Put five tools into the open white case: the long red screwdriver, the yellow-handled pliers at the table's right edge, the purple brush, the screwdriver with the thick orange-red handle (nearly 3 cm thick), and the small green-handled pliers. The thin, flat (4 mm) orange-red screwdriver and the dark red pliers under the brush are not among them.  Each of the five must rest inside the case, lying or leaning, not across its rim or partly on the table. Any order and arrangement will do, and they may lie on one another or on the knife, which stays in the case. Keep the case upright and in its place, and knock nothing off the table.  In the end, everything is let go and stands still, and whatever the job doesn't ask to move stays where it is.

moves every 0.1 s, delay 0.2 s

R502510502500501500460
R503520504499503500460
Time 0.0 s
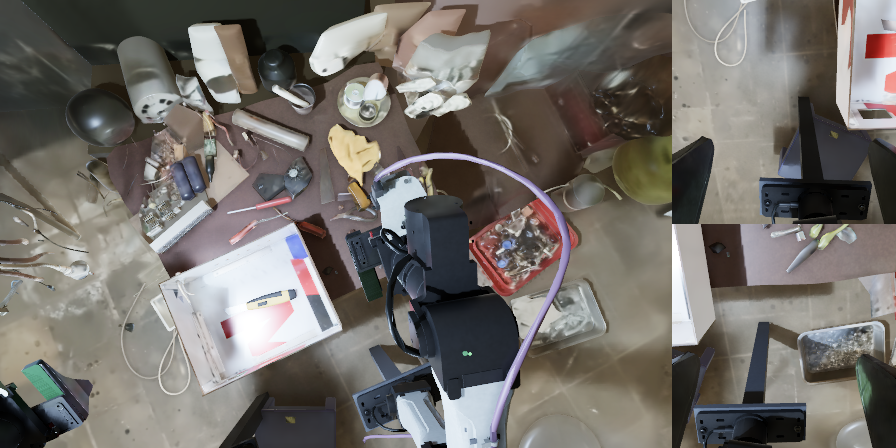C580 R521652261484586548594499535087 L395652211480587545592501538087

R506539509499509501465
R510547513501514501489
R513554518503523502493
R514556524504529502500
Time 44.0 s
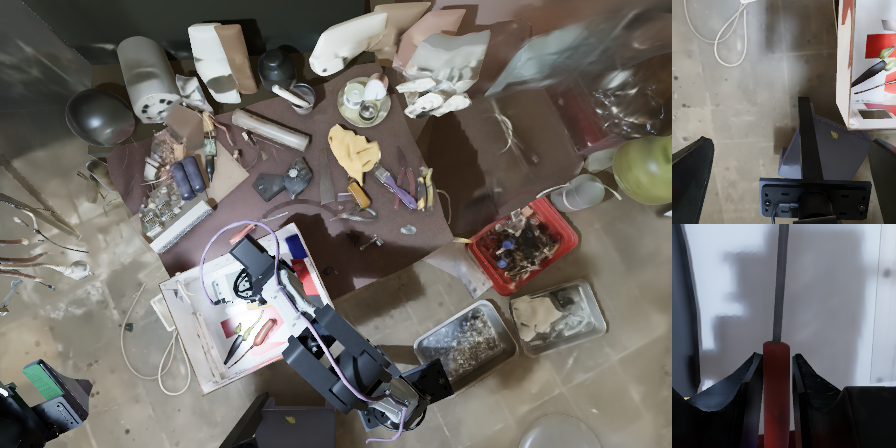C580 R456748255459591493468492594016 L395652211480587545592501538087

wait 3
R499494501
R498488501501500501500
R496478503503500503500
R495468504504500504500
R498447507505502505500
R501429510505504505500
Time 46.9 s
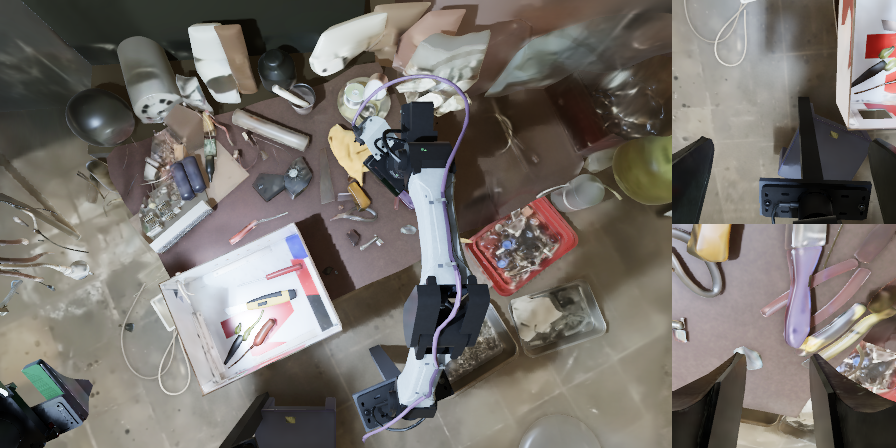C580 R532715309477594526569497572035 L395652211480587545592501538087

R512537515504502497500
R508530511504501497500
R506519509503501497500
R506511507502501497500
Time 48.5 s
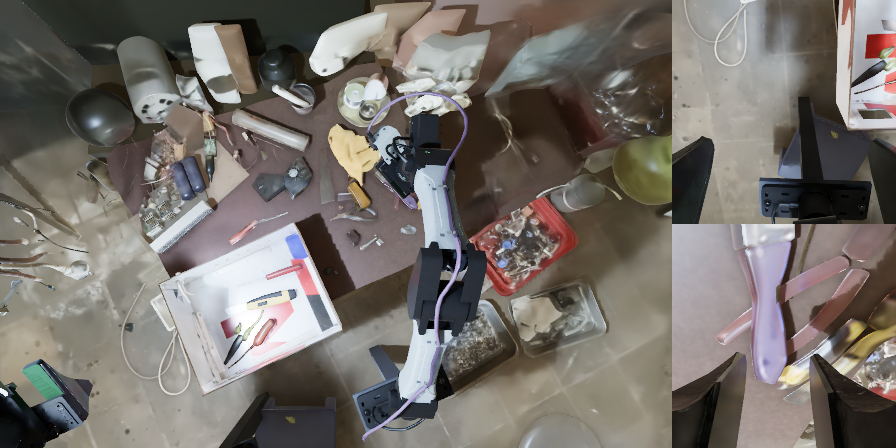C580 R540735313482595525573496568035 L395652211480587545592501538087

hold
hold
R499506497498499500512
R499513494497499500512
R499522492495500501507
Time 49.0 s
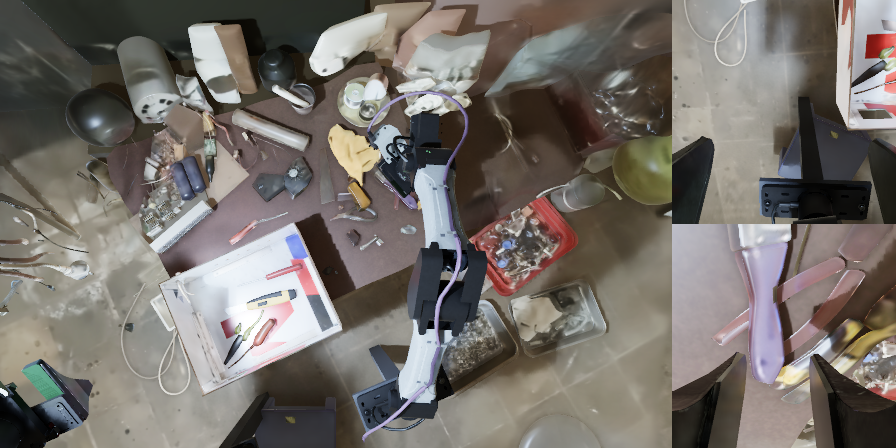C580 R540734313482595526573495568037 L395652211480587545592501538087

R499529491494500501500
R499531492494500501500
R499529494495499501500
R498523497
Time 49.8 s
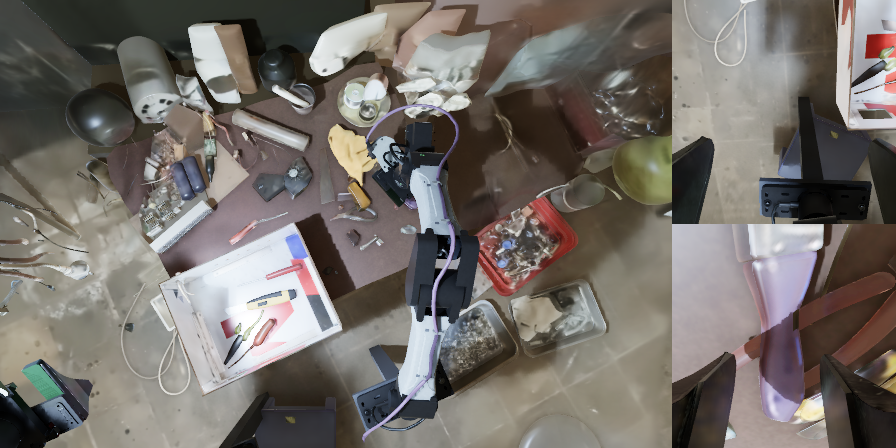C580 R540747310482597517573502568047 L395652211480587545592501538087

R498506499
R498505497
R498505497
R498505497
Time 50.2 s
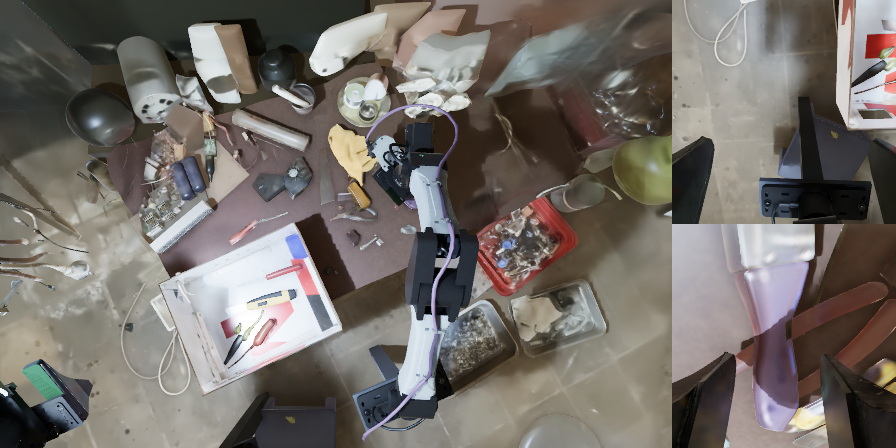C580 R540748311482597519573500568047 L395652211480587545592501538087

R498505496
R498504496
R498503496
R498503496
R498503496
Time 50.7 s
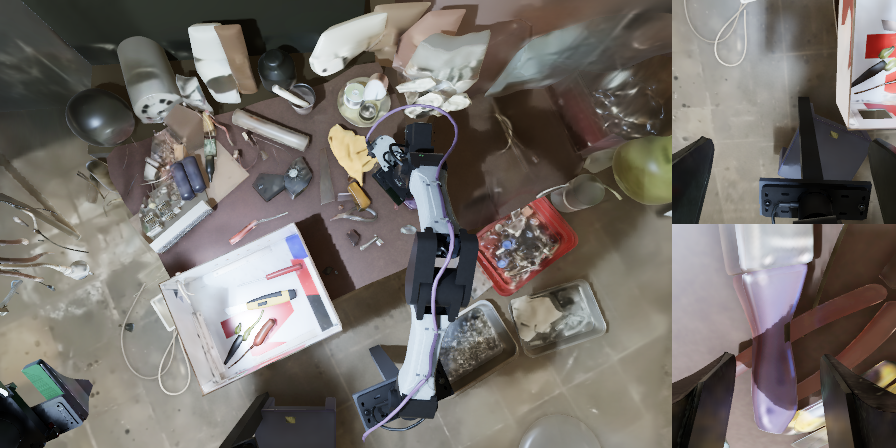C580 R540749312482596519573500568047 L395652211480587545592501538087

R498502497
R498501498
hold
hold
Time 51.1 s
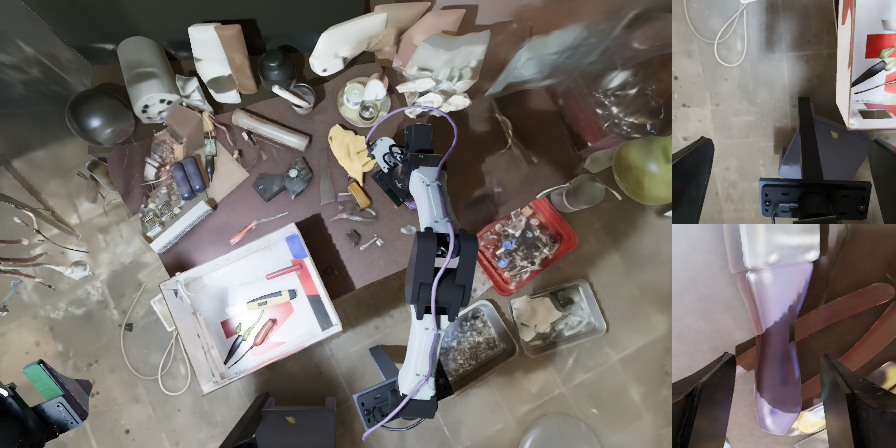C580 R540749311482597518573501568047 L395652211480587545592501538087

hold
hold
R500500500500500500460
R500500500500500500460
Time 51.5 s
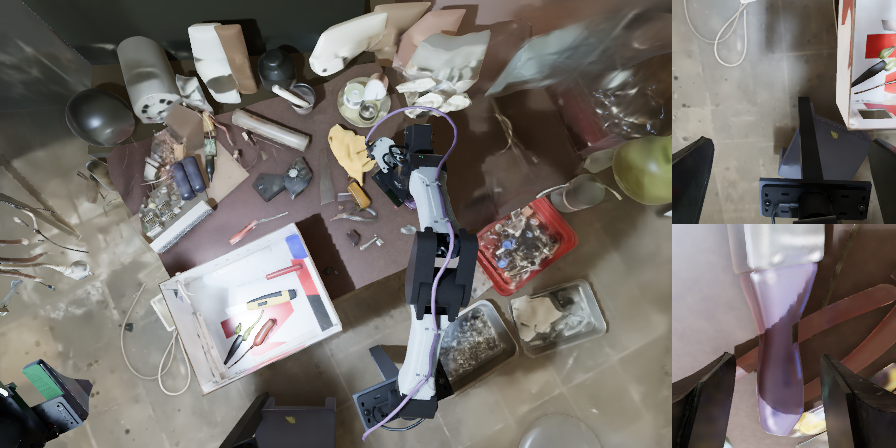C580 R540749311481597518573501568047 L395652211480587545592501538087

R500500500500500500470
R500500500500500500471
R500500500500500500471
R500500500500500500471
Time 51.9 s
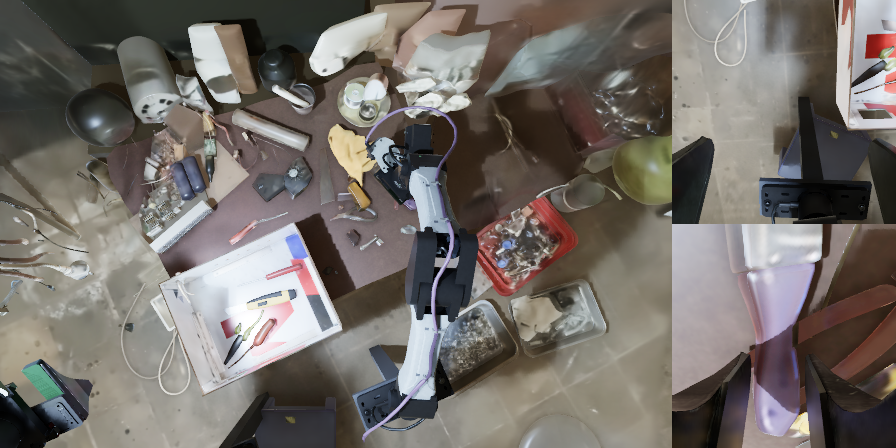C580 R540749311481597518573501569030 L395652211480587545592501538087

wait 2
R500498500
R500496500
R500493500
R501490500500500499490
R504488497499500497490
R508485494498500495490
R512482490496500492490
R515479486495500490490
R516473484494500489490
R517468484495500489490
R514454487498501490490
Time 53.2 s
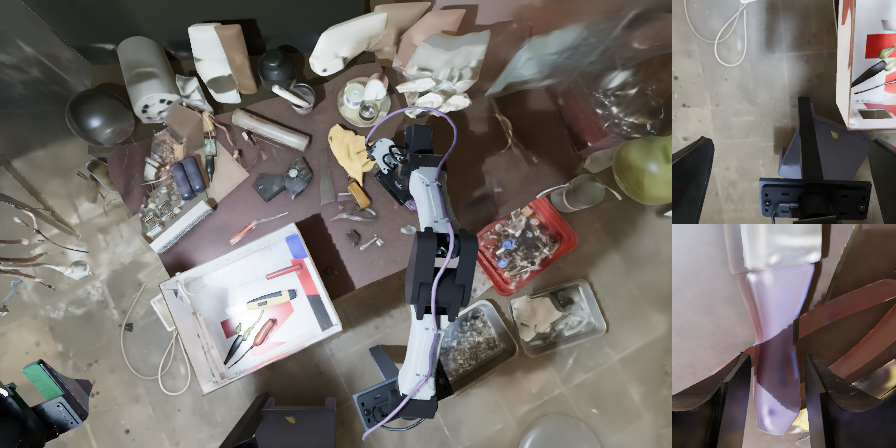C580 R541749310483597516572501569030 L395652211480587545592501538087

R511441493502501492490
R502419496505501494490
R495404497507501495490
R483398489505501496490
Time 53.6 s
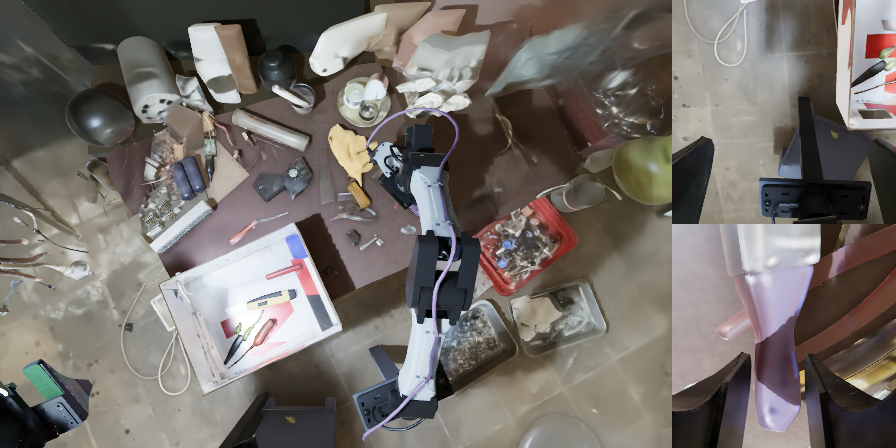C580 R543744306489599512572500569030 L395652211480587545592501538087

R470397483504501496490
R458409472503502497490
R452421461501504498490
R461441460500505498490
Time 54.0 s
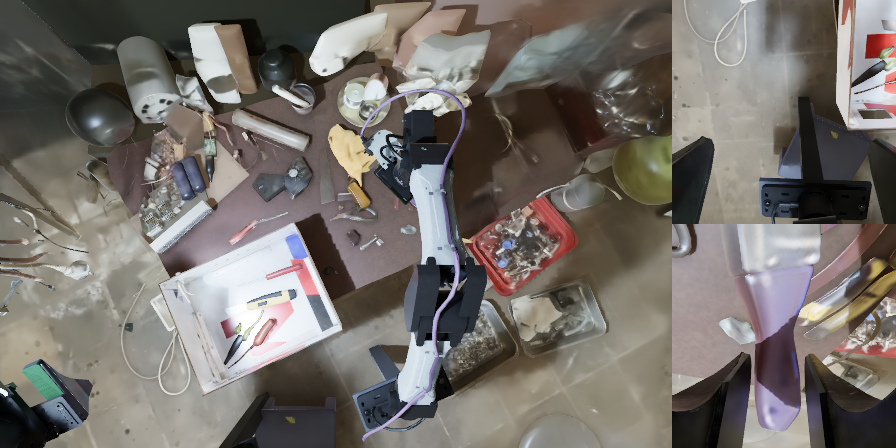C580 R539724305490598515571496570030 L395652211480587545592501538087

R471458462499507498490
R489474472499507497490
R500480483500507497490
R507481491502506497490
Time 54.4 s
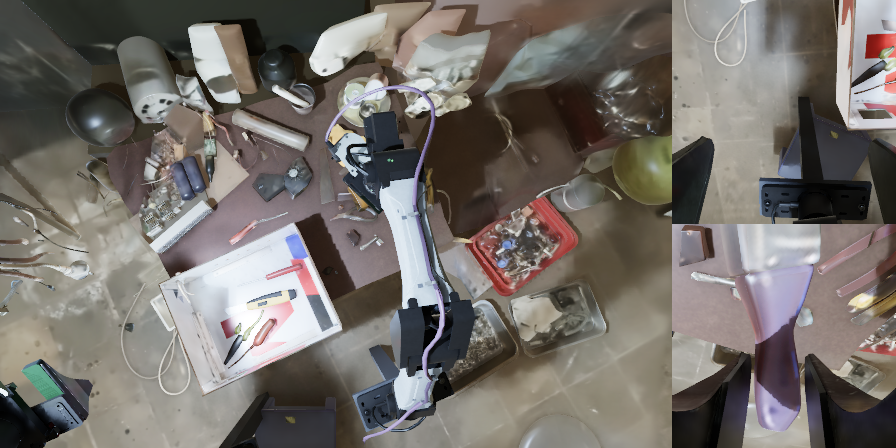C580 R522707297488598516569496572030 L395652211480587545592501538087

R507479494503505497490
R507479494503505497490
R507478495503504497490
R505480495503503498490
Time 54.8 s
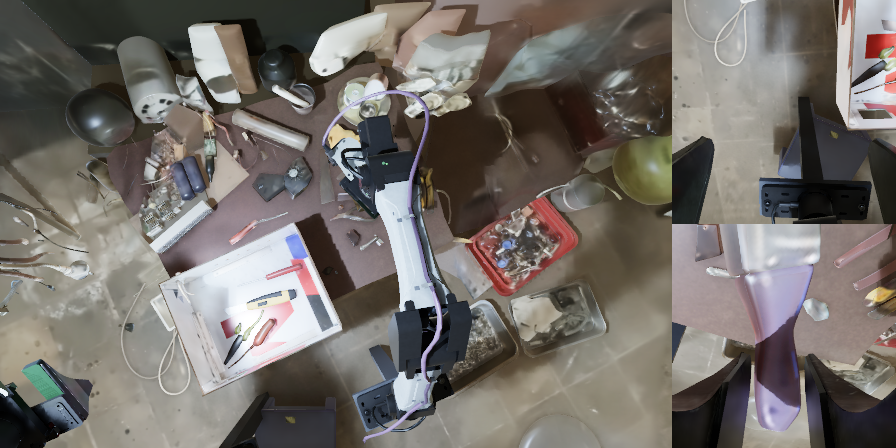C580 R520708293489599514571498570030 L395652211480587545592501538087

R504485497503502499490
R502492499
hold
R500504500
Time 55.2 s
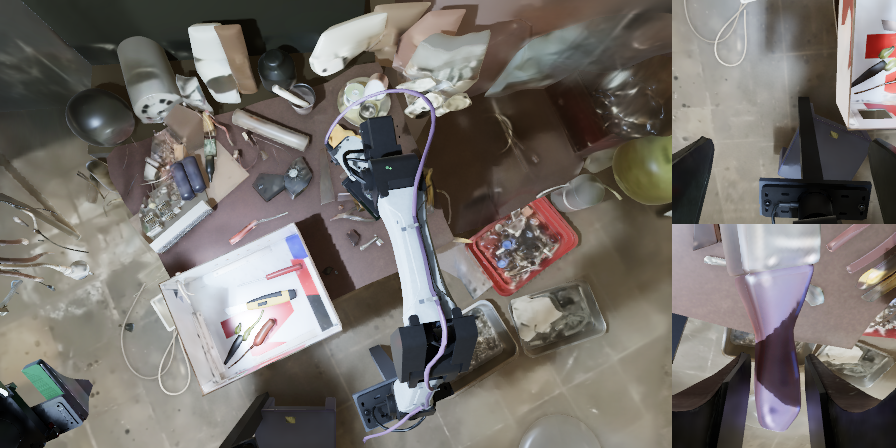C580 R522702292492598517573494568030 L395652211480587545592501538087

R500504501
R500504501
R500504501
R500504501
R500504501
R500503501
R500503501
R500503501
R492503494
R483503487499501500490
R467502474500502501490
R452495466503503502490
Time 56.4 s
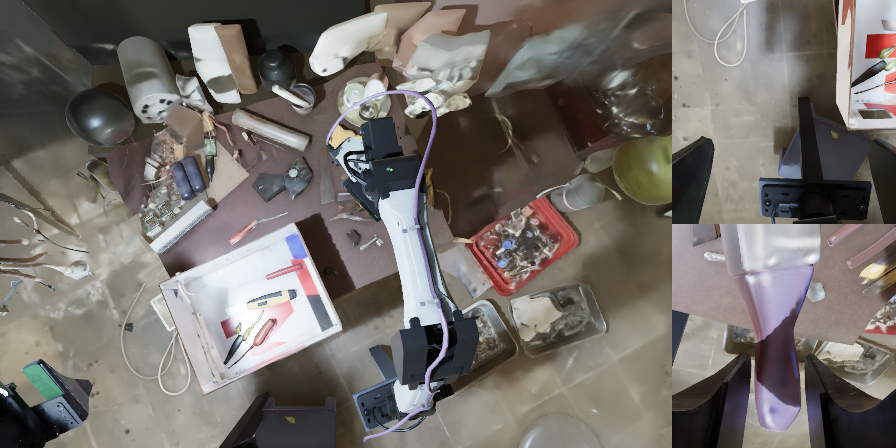C580 R522702291492598517574495568030 L395652211480587545592501538087

R440488459506505503490
R436483458508508504490
R437485459509511505490
R438490458508514505490
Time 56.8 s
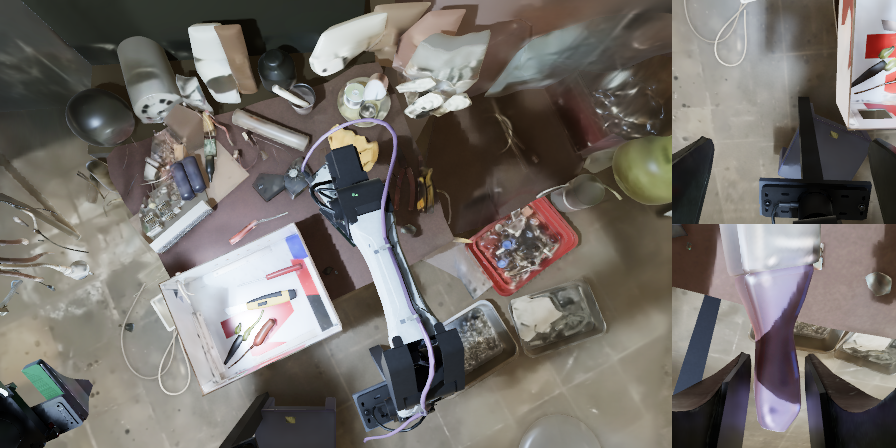C580 R508706277493599510574498568030 L395652211480587545592501538087

R438493457507515505490
R438493457506516505490
R438492457506517506490
R438492456507517506490
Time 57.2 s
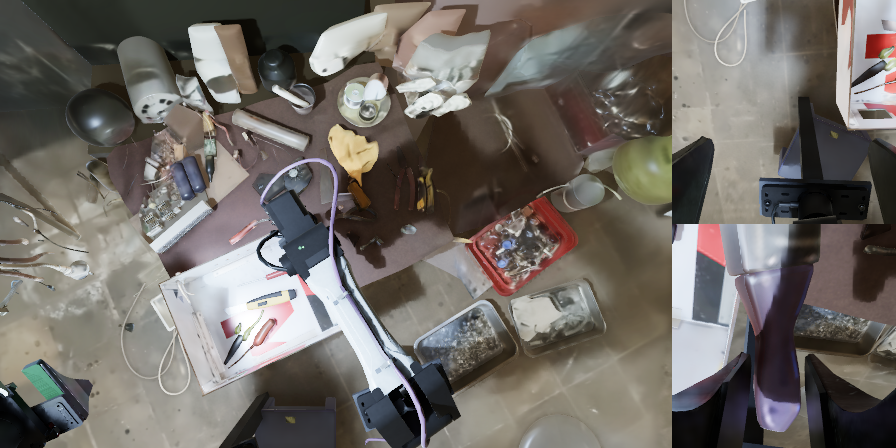C580 R489705260493599513578498563030 L395652211480587545592501538087

R438495456507517507490
R438498456506517507490
R439508459505517507490
R438518462505516506490
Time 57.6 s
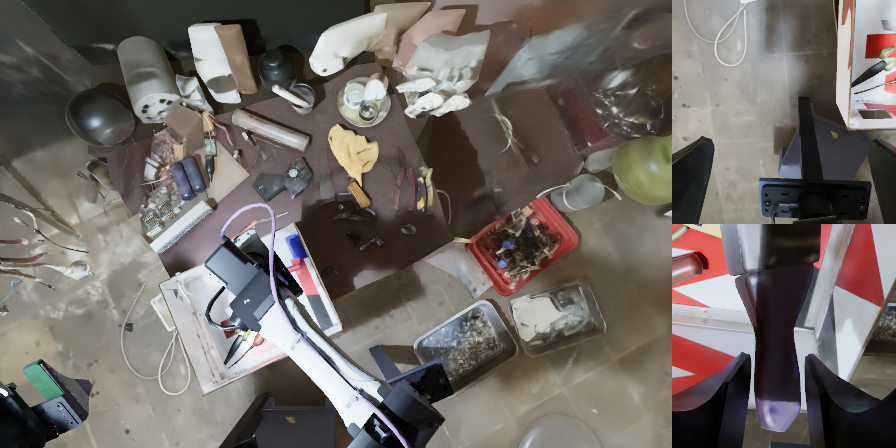C580 R471706246492598516583497556030 L395652211480587545592501538087

R439534469504514505490
R438544474504513505490
R444551484505511506490
R448553491505509507490
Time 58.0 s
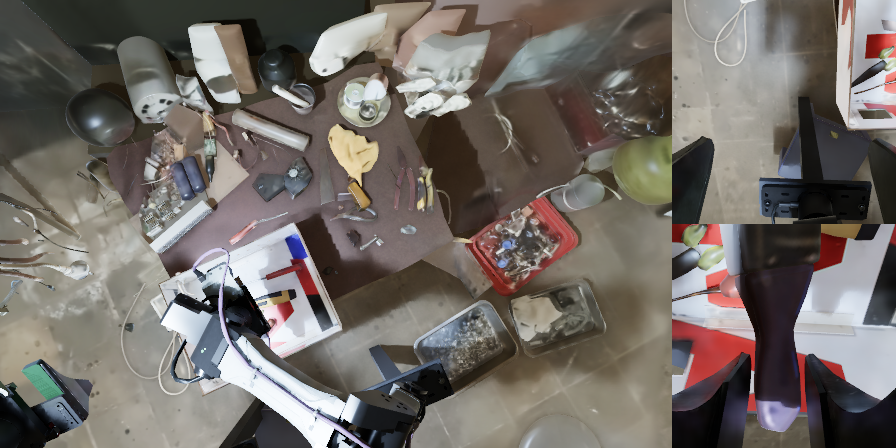C580 R453714229493598519588497547030 L395652211480587545592501538087

R456550497505506507490
R462548501505504507490
R469542502504503506490
R474537503504502506490
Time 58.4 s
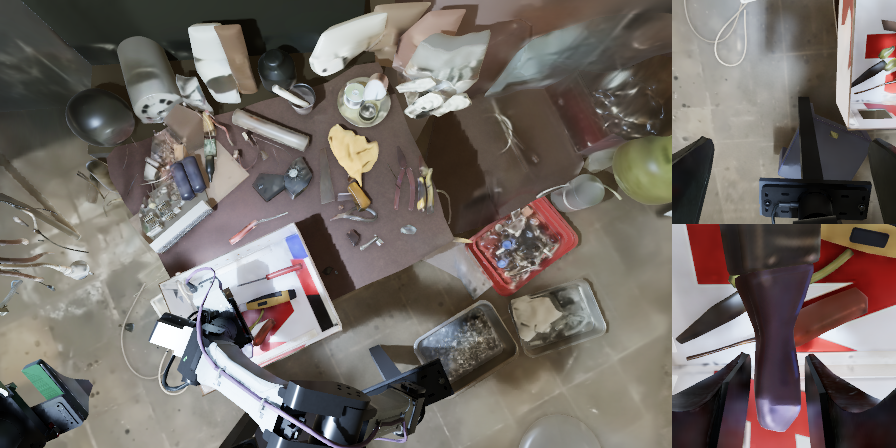C580 R442732224494598520591497541030 L395652211480587545592501538087

R480529502504501505490
R485524502503500504490
R490516501503500503490
R493512500502500502490
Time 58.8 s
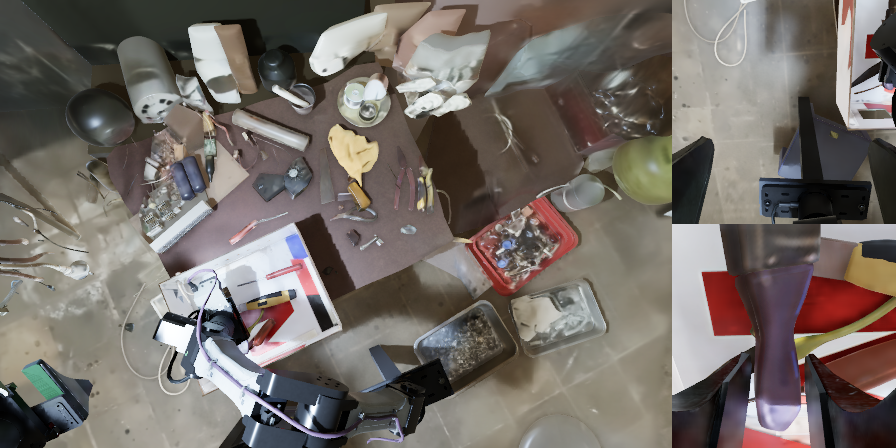C580 R437743224491597522592499539030 L395652211480587545592501538087

R495508499
R496507499
R497507498
R498508498
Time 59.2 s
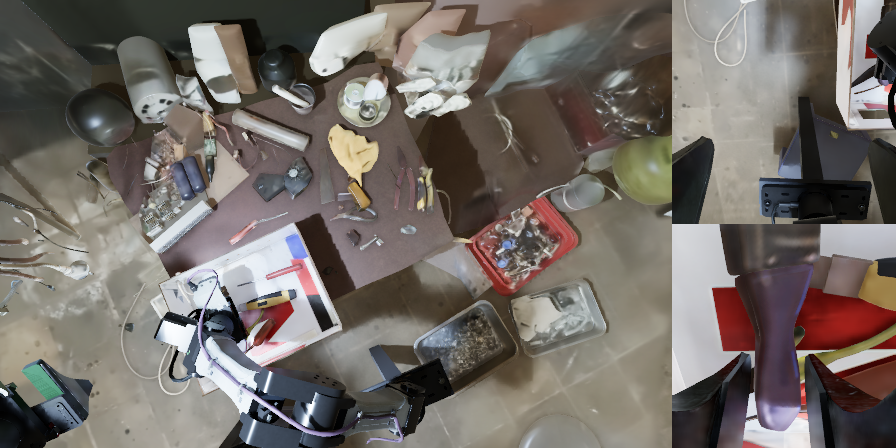C580 R436745225489597523592501539030 L395652211480587545592501538087

R498507498
R499505498
hold
hold
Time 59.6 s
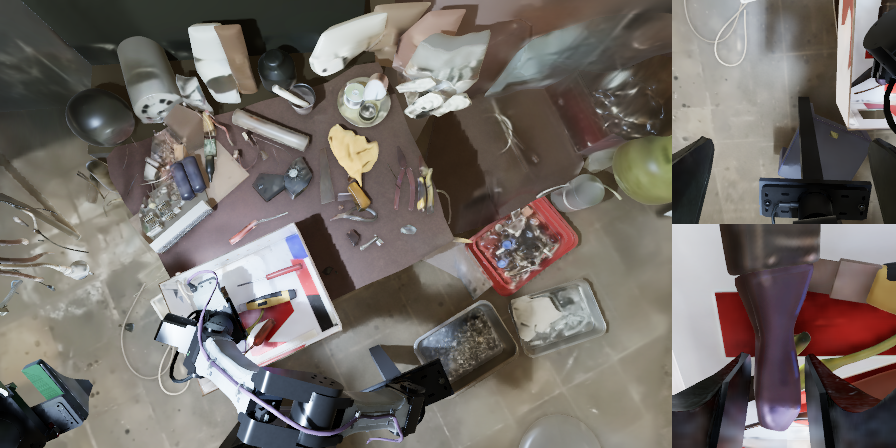C580 R435747224489597523592501539030 L395652211480587545592501538087

hold
hold
hold
hold
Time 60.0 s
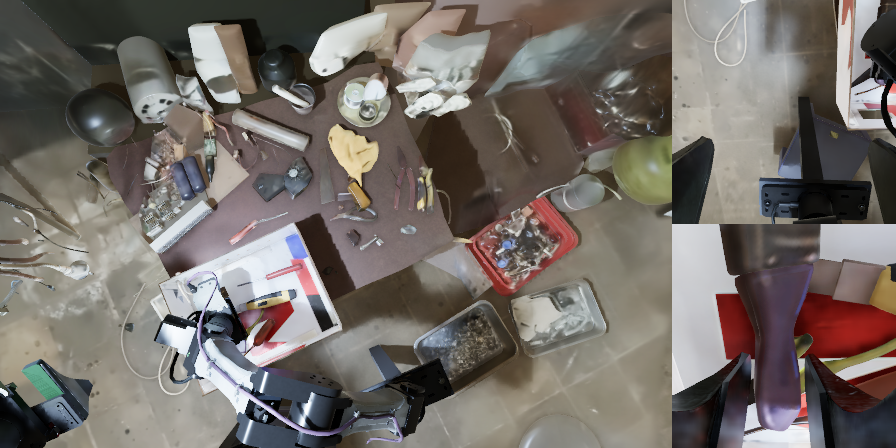C580 R435747224489597524592501539030 L395652211480587545592501538087

R500499500500500500514
R500499500500500500513
R500500500500500500512
hold
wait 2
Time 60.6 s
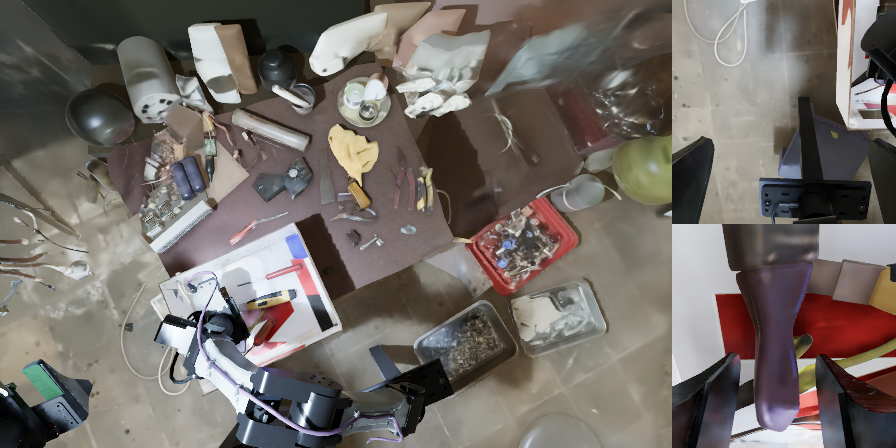C580 R435747224489597524592501539042 L395652211480587545592501538087

R499493501501500501500
R498487501
R496477502501500504500
R492466502502500506500
R498445502502500508500
R504425503503500508500
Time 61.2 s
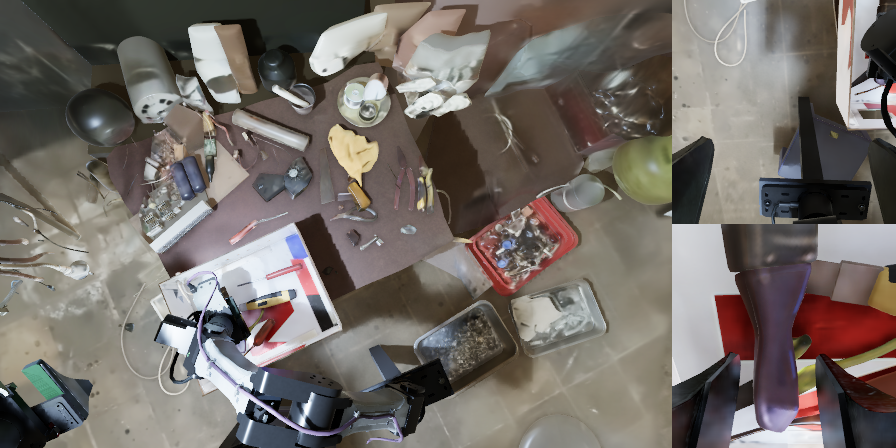C580 R435747225489596524592500539042 L395652211480587545592501538087

R518412507502500506500
R531410511501500503500
R548423519
R560434528499499497500
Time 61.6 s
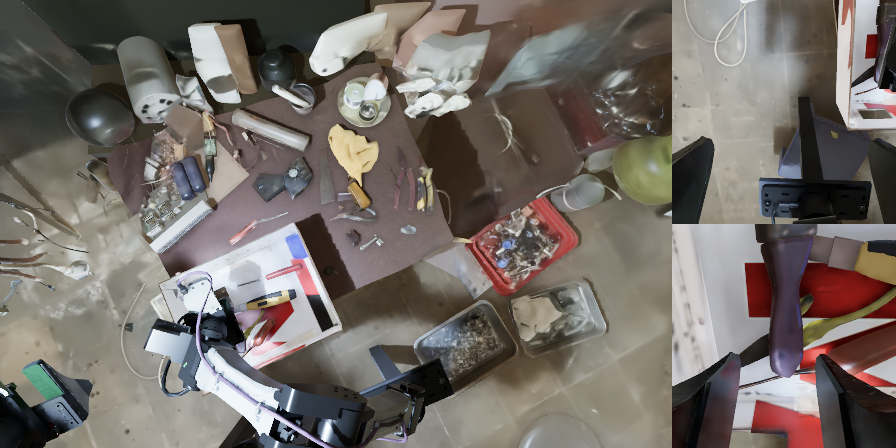C580 R435728225481594527592507539042 L395652211480587545592501538087

R568450536500500497500
R572463538500500496500
R571477539500500497500
R567484542501500499500
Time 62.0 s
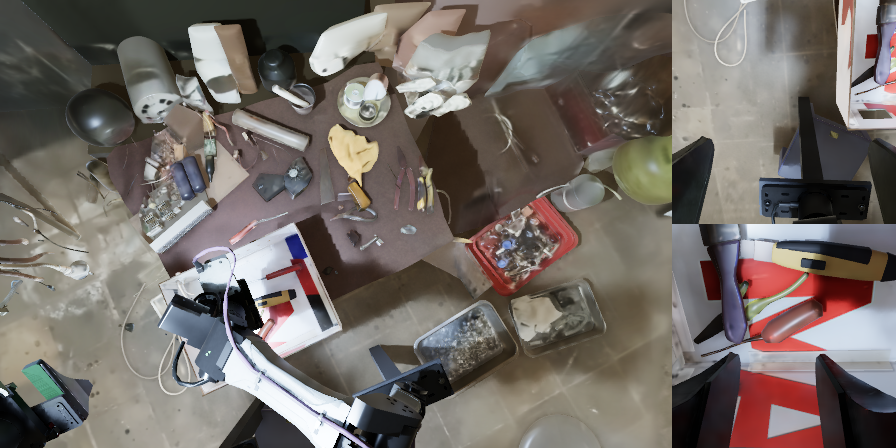C580 R451709237483594531594506534042 L395652211480587545592501538087

R564488543503501501500
R561488545505502502500
R556486548507502504500
R552485552510502505500
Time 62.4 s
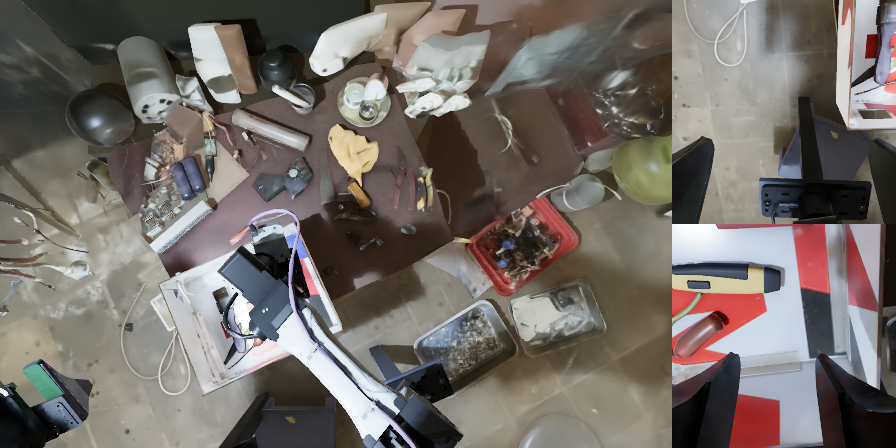C580 R475708252491594532597501525042 L395652211480587545592501538087

R551485554511503505500
R551486555512503505500
R551485556513503504500
R551486557513503503500
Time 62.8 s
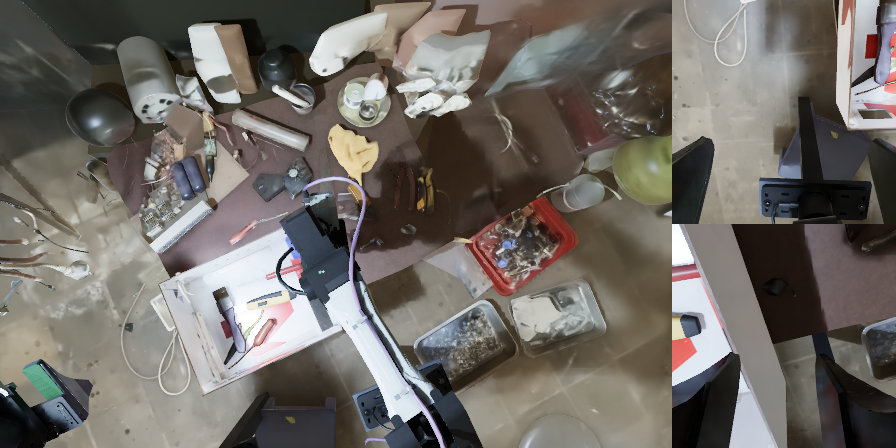C580 R495708268496593537599499513042 L395652211480587545592501538087

R550487559513503502500
R550489562512503502500
R550488567513502502500
R551486568513501501500
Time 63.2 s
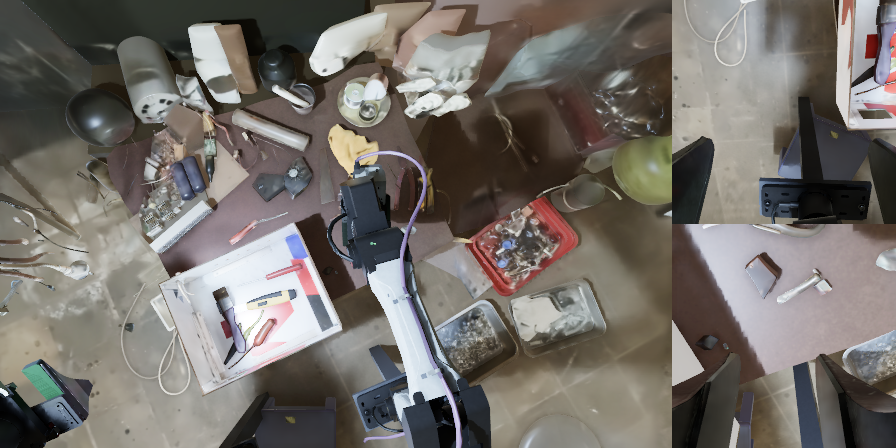C580 R516707282501590544600498501042 L395652211480587545592501538087

R551488568513500501500
R551492568512499500500
R550503565511498500500
R550512563509496500500
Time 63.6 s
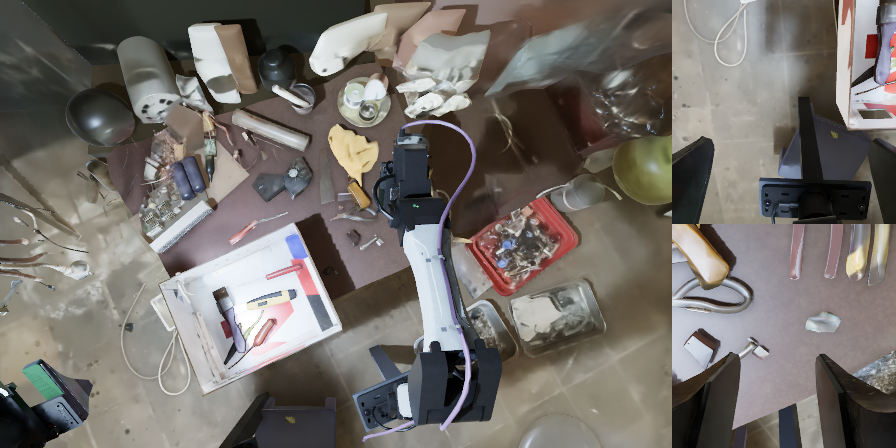C580 R535709300506587549600497492042 L395652211480587545592501538087

R544526556508495501500
R538535552508494501500
R526538542508493501500
R518536537508493501500
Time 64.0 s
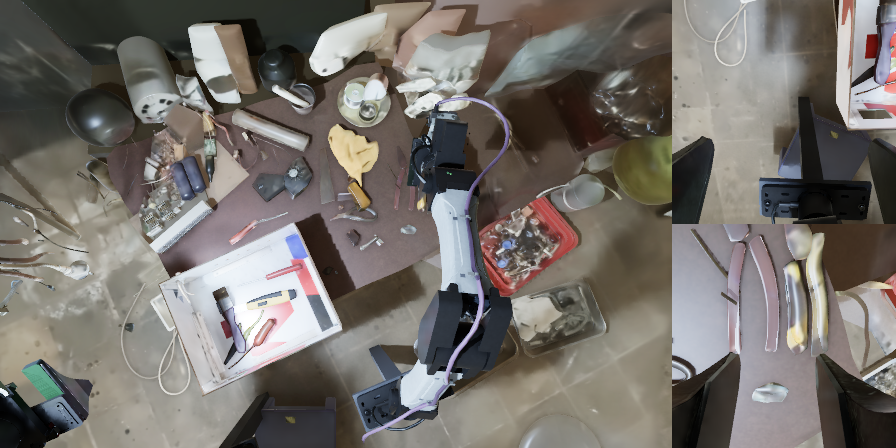C580 R552719315509586550599497489042 L395652211480587545592501538087

R510525532510494501500
R508515531511495500500
R506500527511495500500
R505492522510496500500
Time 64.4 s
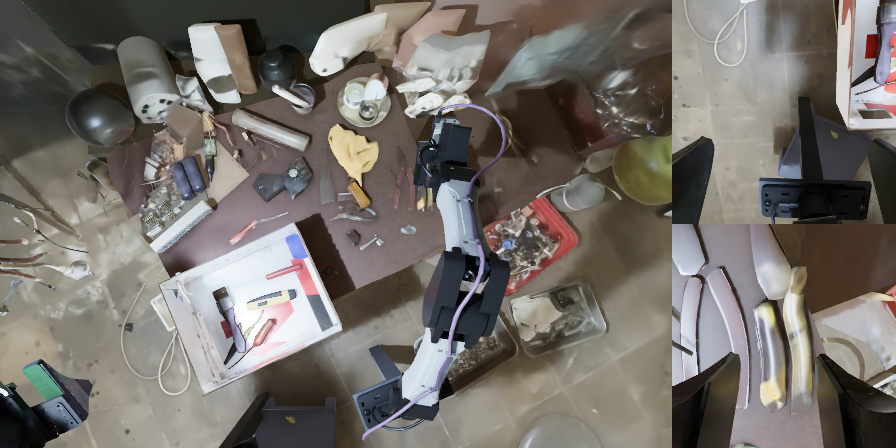C580 R557736319507587548600497490042 L395652211480587545592501538087

R504489518508496501500
R504490516507496501500
R504490514506496501500
R503490514506497501500
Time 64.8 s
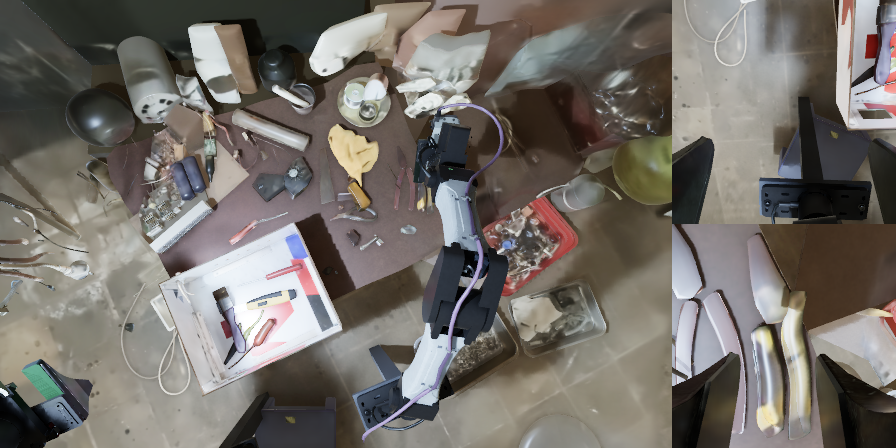C580 R558737322507585551600497491042 L395652211480587545592501538087

R503491513506497501500
R501493510504498501500
R500497506
R499499503
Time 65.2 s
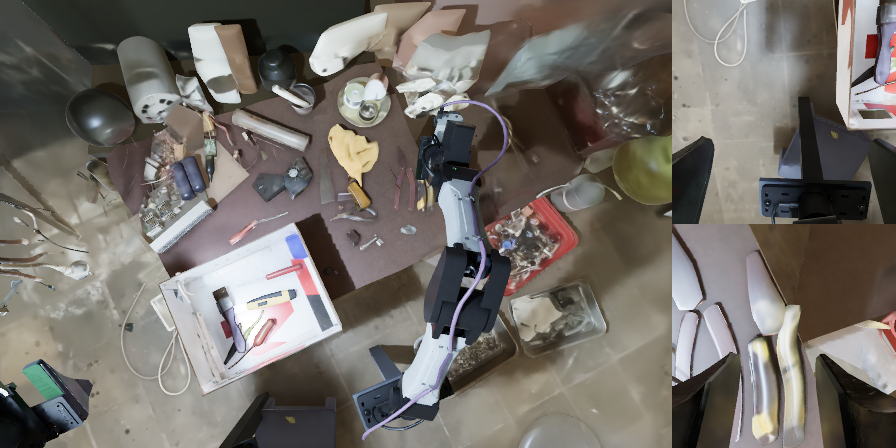C580 R559736324506583555600498493042 L395652211480587545592501538087

hold
R500503498
R500502498
R500501498
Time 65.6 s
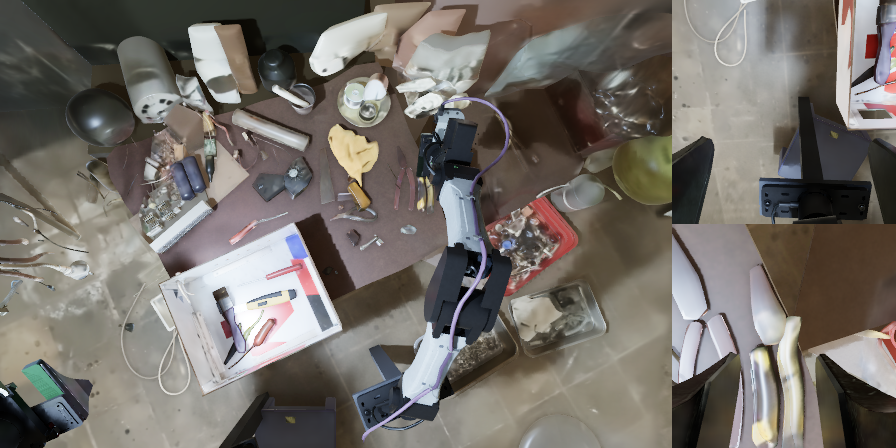C580 R559735326504582557600498494042 L395652211480587545592501538087

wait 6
R500507501500500499508
R501514503501500499508
R501523505501500499505
R501529506
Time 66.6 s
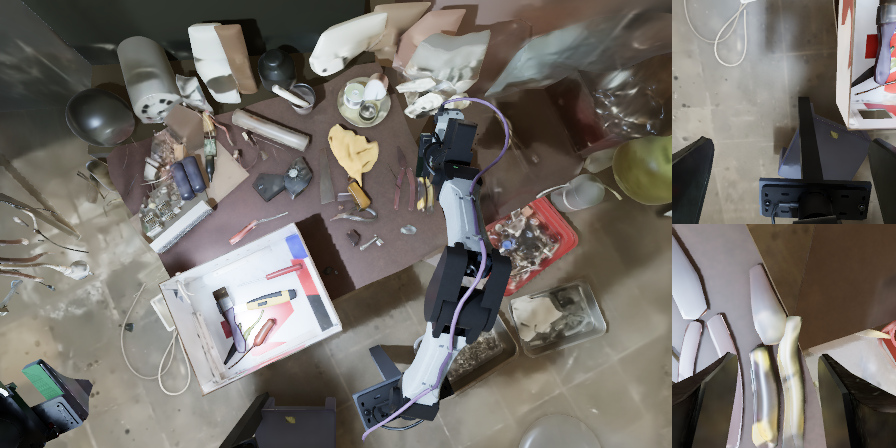C580 R559735326504582557600498494047 L395652211480587545592501538087

R501529505
R501524504
R501517505
R501512505
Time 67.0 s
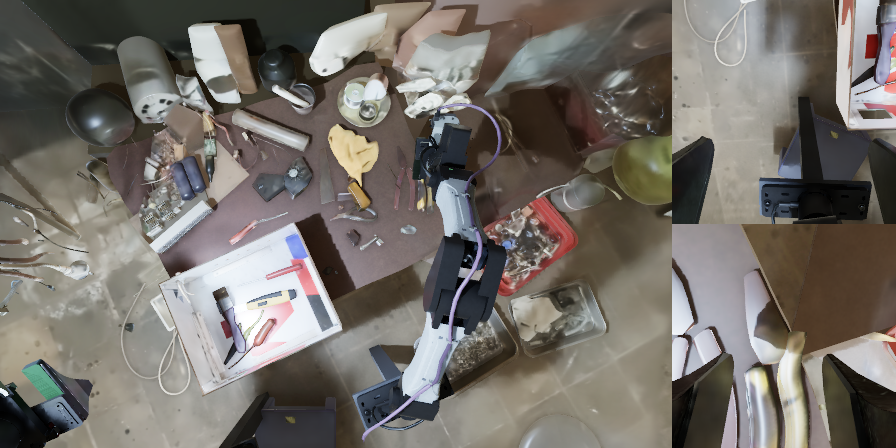C580 R559744327504583555600499495049 L395652211480587545592501538087

R501510503
R500510501
R500510500
R500510499
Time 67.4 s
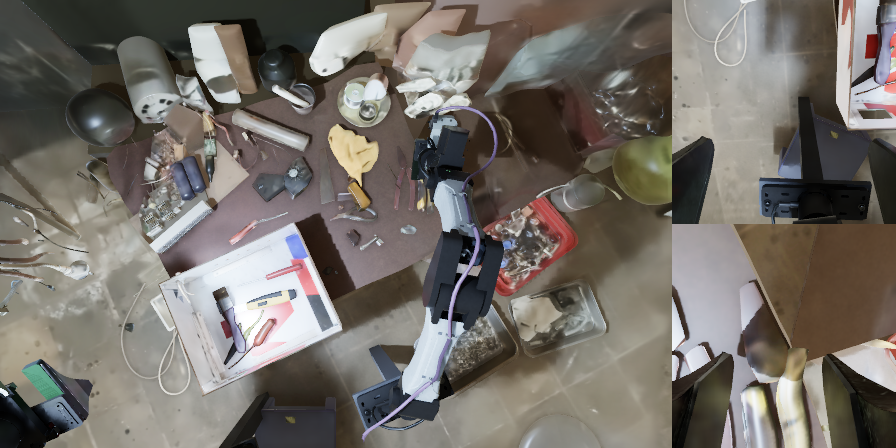C580 R559747328504582557600498494049 L395652211480587545592501538087

R500510498
R500508497
R500506497
R499506497
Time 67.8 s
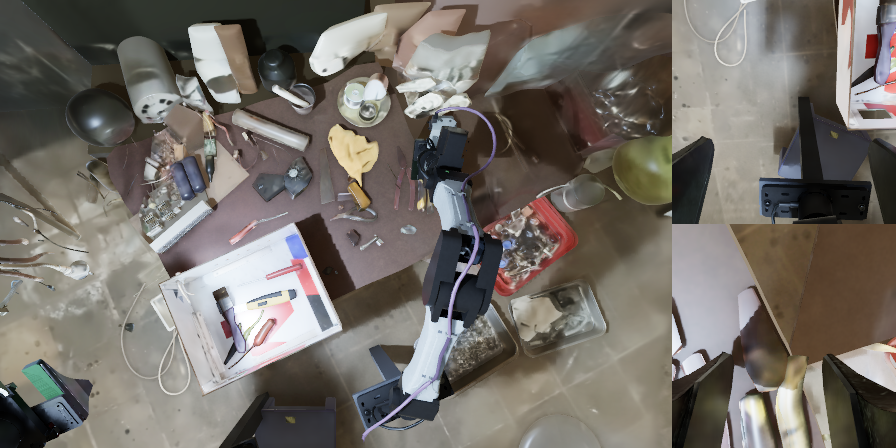C580 R559749328505582557600498494049 L395652211480587545592501538087

R500506497
R500506497
R499506496
R500505496
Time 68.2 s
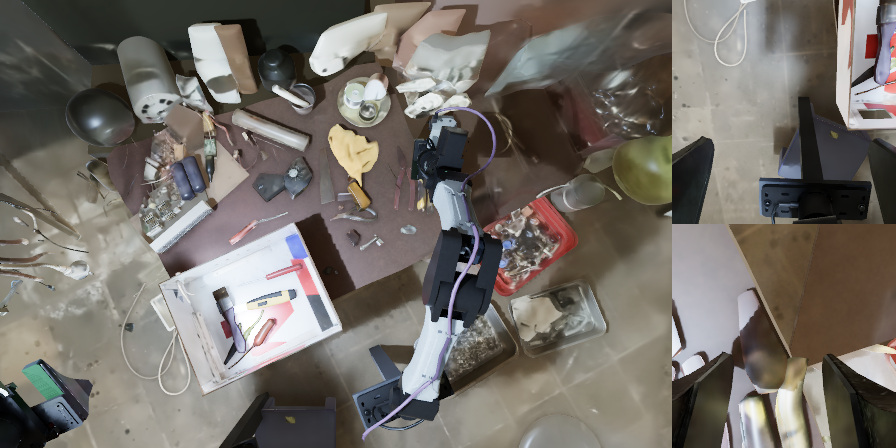C580 R559749329505581558600498494049 L395652211480587545592501538087

R500504497
R499504496
R499504496
R499504496
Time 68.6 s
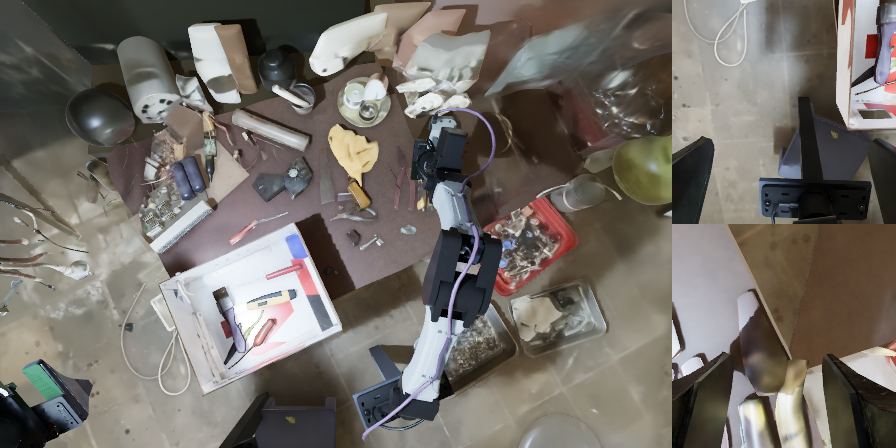C580 R559749329505581559600498495049 L395652211480587545592501538087

R499504496
R499504496
R499504496
R499504496
R500504496
R500504496
R500504496497500500460
R499504496497500500460
R500503496498501500464
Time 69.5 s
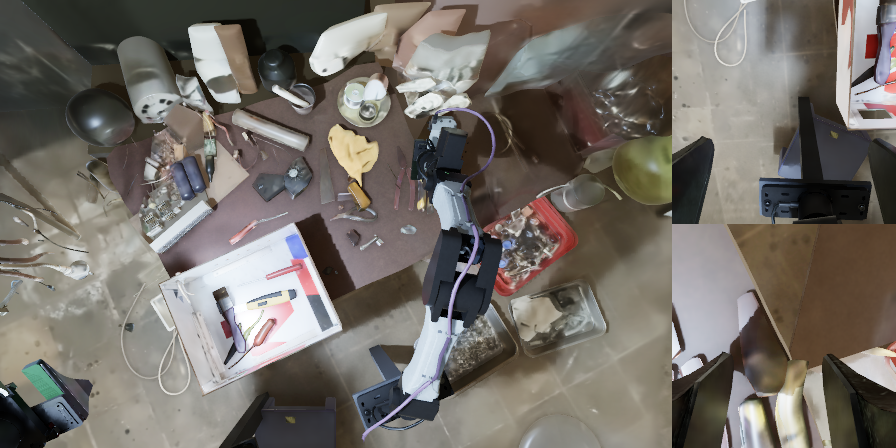C580 R559749329504581559600498495043 L395652211480587545592501538087

R501503496498501500464
R501503496498501500464
R501503496
R500503496
